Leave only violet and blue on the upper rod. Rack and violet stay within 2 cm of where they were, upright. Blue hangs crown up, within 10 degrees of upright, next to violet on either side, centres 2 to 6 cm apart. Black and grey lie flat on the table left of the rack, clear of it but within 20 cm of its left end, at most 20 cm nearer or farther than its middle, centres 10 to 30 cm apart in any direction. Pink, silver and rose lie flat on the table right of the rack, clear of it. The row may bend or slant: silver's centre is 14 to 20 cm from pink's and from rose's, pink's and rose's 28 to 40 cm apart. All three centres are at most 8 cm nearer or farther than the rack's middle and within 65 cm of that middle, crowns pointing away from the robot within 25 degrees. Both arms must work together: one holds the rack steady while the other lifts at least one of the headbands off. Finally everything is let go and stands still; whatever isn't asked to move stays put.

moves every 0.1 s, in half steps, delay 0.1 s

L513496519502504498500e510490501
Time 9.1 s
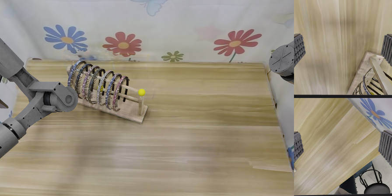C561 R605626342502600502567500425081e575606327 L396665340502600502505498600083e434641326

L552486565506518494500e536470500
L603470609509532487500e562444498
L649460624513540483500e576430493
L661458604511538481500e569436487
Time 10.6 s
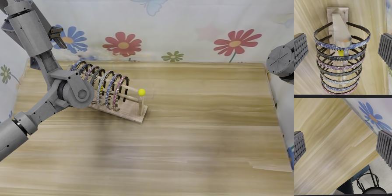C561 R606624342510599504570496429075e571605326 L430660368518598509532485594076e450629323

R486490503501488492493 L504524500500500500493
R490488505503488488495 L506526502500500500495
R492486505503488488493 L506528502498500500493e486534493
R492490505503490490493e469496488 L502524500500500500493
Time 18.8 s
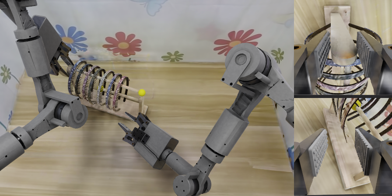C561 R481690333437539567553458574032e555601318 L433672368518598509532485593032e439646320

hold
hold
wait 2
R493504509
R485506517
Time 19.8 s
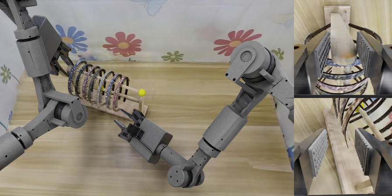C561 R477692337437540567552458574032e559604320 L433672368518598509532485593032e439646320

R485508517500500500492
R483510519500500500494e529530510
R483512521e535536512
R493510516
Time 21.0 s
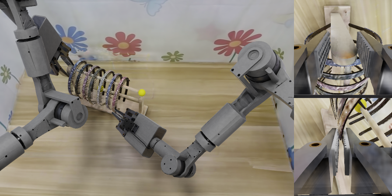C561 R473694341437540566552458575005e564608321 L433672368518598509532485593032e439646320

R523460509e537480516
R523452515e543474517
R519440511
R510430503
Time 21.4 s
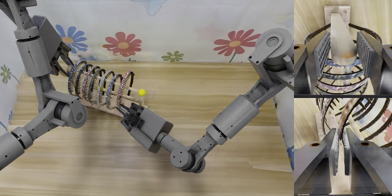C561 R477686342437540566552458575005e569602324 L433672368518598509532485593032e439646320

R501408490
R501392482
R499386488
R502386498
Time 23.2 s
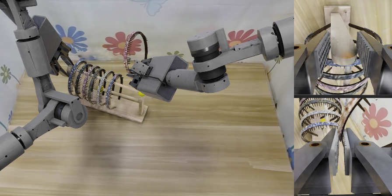C561 R491650352455571554549469582005e588550313 L433672368518598509532485593032e439646320

R634598591482546473496e508548530
R674622587474554468496e510560535
R706638561465560462496e514572537
R724644525457562459496e516580537
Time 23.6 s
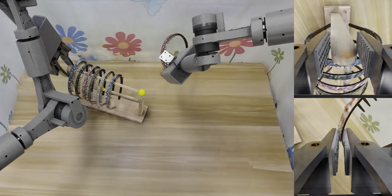C561 R521670367489585551567468567005e590559318 L433672368518598509532485593032e439646320

R721638483449560461496e518586535
R707622448446556466496e522588529
R681600424446550471496e522586525
R647578412448546477496e519582519
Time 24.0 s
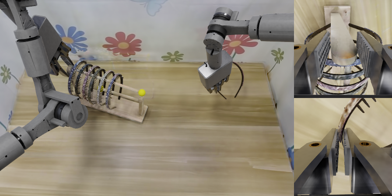C561 R572700359532595506584469544005e594578325 L433672368518598509532485593032e439646320

R609558415453540485496e517574513
R577542425461532493496e517562509
R550526445472522496496e514544505
R528514468484512497496e506528502
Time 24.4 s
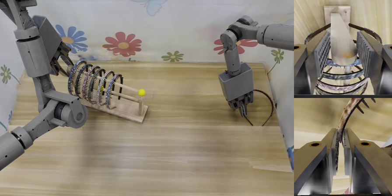C561 R590709343536588470591473532005e597590328 L433672368518598509532485593032e439646320

R509506489494506500496e502510500
hold
hold
hold
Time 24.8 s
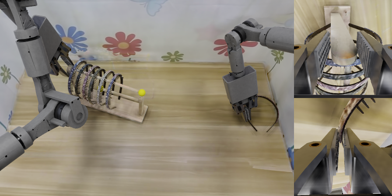C561 R591709342535587466592474531005e598593328 L433672368518598509532485593032e439646320

hold
R500512500
R500524500
R500528498
R500522498
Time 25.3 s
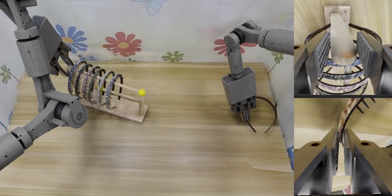C561 R590713342535587466592475530005e597595328 L433672368518598509532485593032e439646320

R500518500
R500510500500500500520
R500504498500500500520
R500500500500500500518
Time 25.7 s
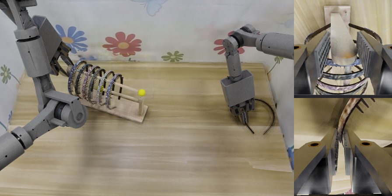C561 R590715342535587466592475530012e597598328 L433672368518598509532485593032e439646320

R500500500500500500507
hold
hold
hold
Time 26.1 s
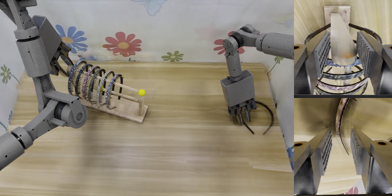C561 R590715342535587466592475530022e597596328 L433672368518598509532485593032e439646320

R500454500500500500510
R500408500500500500510
R485420491512490499509
R472450478524482498500
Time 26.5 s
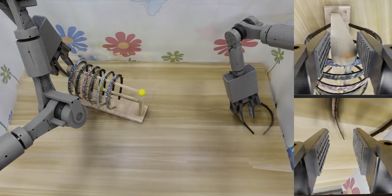C561 R590703341537588471591473532030e598586327 L433672368518598509532485593032e439646320

R468456468524478498500
R466456468524478498500
R468458468526478498500
R468458468526478498500
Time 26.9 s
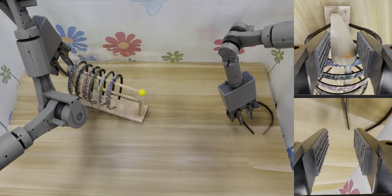C561 R582695334540591493585465539030e595568322 L433672368518598509532485593032e439646320

R468458468526478498500
R466458468524478496500
R466458468524478496500
R464458468526478498500
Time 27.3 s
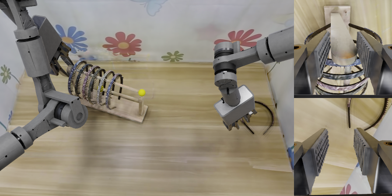C561 R576688328541590514579457543030e586556316 L433672368518598509532485593032e439646320

R464458468526478498500
R466460468524478496500
R466460468524478496500
R464460468526478498500
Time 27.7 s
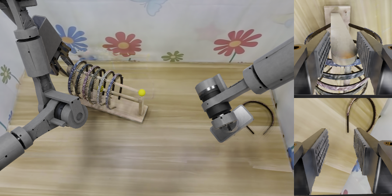C561 R568678320538584539572447545030e569546306 L433672368518598509532485593032e439646320

R479476481514486499500
R494492496504494498500
hold
hold
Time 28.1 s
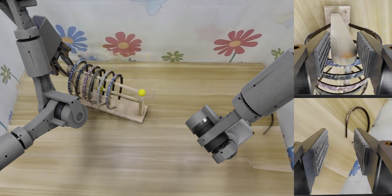C561 R565675318536581546568443546030e561543299 L433672368518598509532485593032e439646320

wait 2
R498502502e502502502
R490508507500494502500e503508508
R477516514500488502500e503516516
R467524520498484504500e501526522
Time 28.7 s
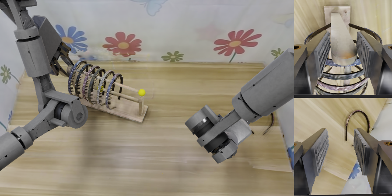C561 R564676320534581548567443548030e561544301 L433672368518598509532486593032e439646320

R454532525498478506500e502534528
R444538528501474508500e500546534
R432544527503472510500e501554538
R419546525503470512500e503562540
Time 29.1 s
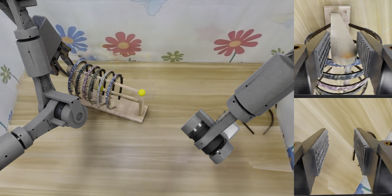C561 R551684327519582555560446560030e562554308 L433672368518598509532486593032e439646320

R407546522503468514500e505566540
R401546519503470518500e507570540
R393544515503470520500e508576538
R389538511505470522500e510580535
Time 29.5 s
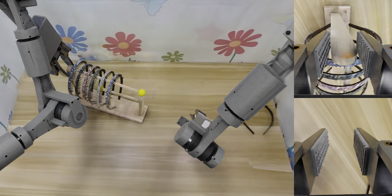C561 R529693332495580559550451571030e563568315 L433672368518598509532486593032e439646320

R388530507508472524500e510584531
R388522503510476525500e512586527
R392514501510478527500e511586521
R398506499510482527500e513584517
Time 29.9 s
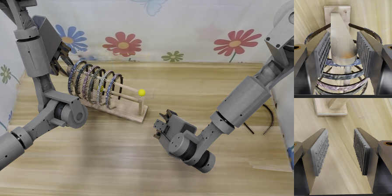C561 R507697334471573562545454576030e565583321 L433672368518598509532486593032e439646320

R406498500512486525500e515582513
R414492500512488525500e515578509
R426486501510490525500e516570505
R440482502509492521500e516562503
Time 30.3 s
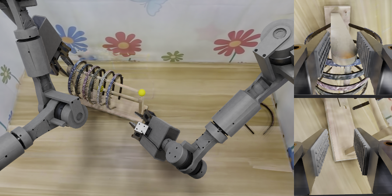C561 R485694335449557564546456577030e568601323 L433672368518598509532486593032e439646320

R450482503509496519500e512556499
R460482503509498517500e510550497
R470484502507498514500e510540497
R480490501505498510500e508528497
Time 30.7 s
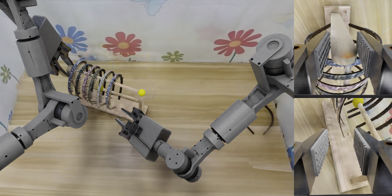C561 R477690336441547566549456575030e570610323 L433672368518598509532486593032e439646320

R490494501e504516498
Re502506500
hold
hold
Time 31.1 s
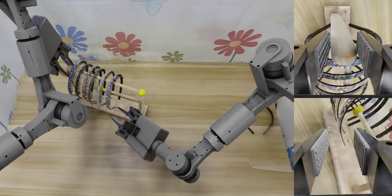C561 R475689336439544566550456575030e571614323 L433672368518598509532486593032e439646320

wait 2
R493504509500500500496
R485508515
R481510519
R483510517498498500500
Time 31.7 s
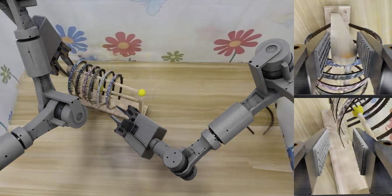C561 R472690339439544567550456575026e571614323 L433672368518598509532486593032e439646320

R485510517e508514499
R485512519e506520498
R483514519
R485510517
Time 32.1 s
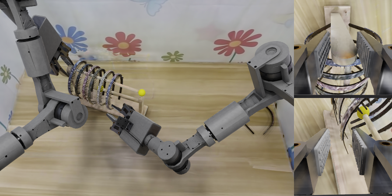C561 R469693343439544566550457575026e571616323 L433672368518598509532486593032e439646320

R493506511500500500475
R498502502500500500475
R500500500500500500484
hold
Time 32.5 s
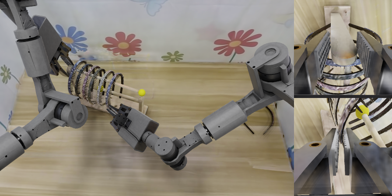C561 R468694344439544565550457575005e571617322 L433672368518598509532486593032e439646320

hold
hold
R510486499
R520474499
R520460507e529478512
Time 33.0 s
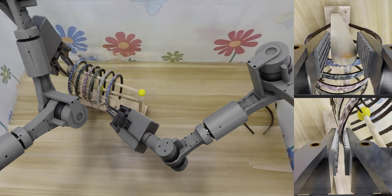C561 R469691343438544565549457576005e572615323 L433672368518598509532486593032e439646320

R523452513e533470514
R517440509
R510428503
R503406492
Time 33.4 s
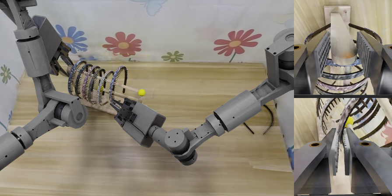C561 R472681344438545565549458576005e576607325 L433672368518598509532486593032e439646320

R501392484
R499386488
R502386498
R532408524492508499496e536392492
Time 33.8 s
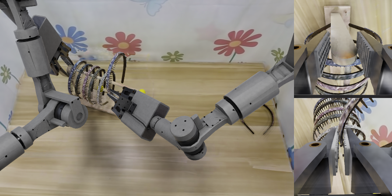C561 R473657341438545565549458576005e580588325 L433672368518598509532486593032e439646320

R561430544484514495496e561394488
R574436555482518495496
R572436555482518497496
R540460535490512499496
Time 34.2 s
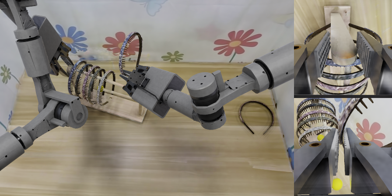C561 R487645350448557564556466576005e590571323 L433672368518598509532486593032e439646320

R511484513
hold
hold
hold
